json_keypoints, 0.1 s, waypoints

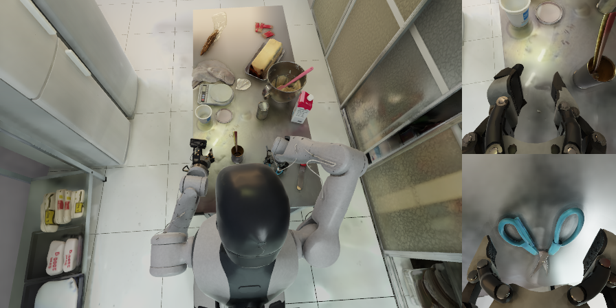R 401 -223 18, 1 0 -100, -47 -88 0, 121. L 441 133 200, 84 -15 -53, -17 -99 1, 34. Camera 13 34 1182, 38 -2 -93, -6 -100 -1
{"right": {"points": [399.9, -223.5, 138.2, 433.4, -161.2, 18.4, 367.8, -285.6, 18.0]}, "left": {"points": [340.4, 151.0, 263.2, 436.3, 106.6, 200.3, 445.3, 159.4, 199.6]}}

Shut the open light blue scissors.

{"right": {"points": [401.2, -223.5, 136.9, 433.6, -160.1, 17.4, 369.5, -285.3, 16.4]}, "left": {"points": [337.6, 158.8, 262.1, 437.3, 117.3, 202.9, 443.7, 172.0, 201.1]}}
